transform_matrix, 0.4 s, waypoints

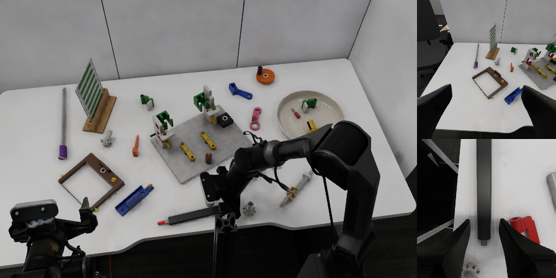R 186 -35 32, -5 34 -94, 99 14 0, 41. L 111 310 248, 88 5 -46, 5 -100 1, 100. Camera -291 43 1039, 57 -6 -82, -10 -99 0
right matrix: -0.134 0.990 -0.054 0.186 0.928 0.144 0.345 -0.035 0.349 -0.004 -0.937 0.032; gripper: 0.041
left matrix: 0.464 0.055 0.884 0.111 0.030 -0.998 0.046 0.310 0.885 0.005 -0.465 0.248; gripper: 0.100

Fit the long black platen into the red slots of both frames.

right matrix: -0.134 0.989 -0.056 0.183 0.928 0.145 0.343 -0.031 0.348 -0.006 -0.938 0.016; gripper: 0.040
